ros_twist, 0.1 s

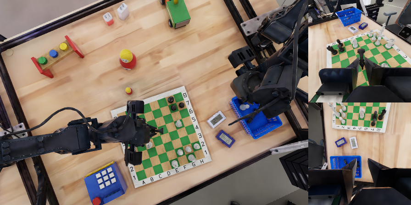R -134 -250 151, -14 22 -97, 99 2 -13, 27. L -130 29 62, -31 -70 -64, -89 46 -7, 13. Camera -115 16 704, 10 -5 -99, -42 -91 0

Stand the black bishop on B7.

right_twist: {linear: {x: 0.000, y: 0.000, z: 0.000}, angular: {x: 0.00, y: 0.00, z: 0.00}}
right_gripper: {position: 0.027}
left_twist: {linear: {x: 0.026, y: 0.031, z: 0.026}, angular: {x: 0.03, y: -0.68, z: -0.29}}
left_gripper: {position: 0.000}
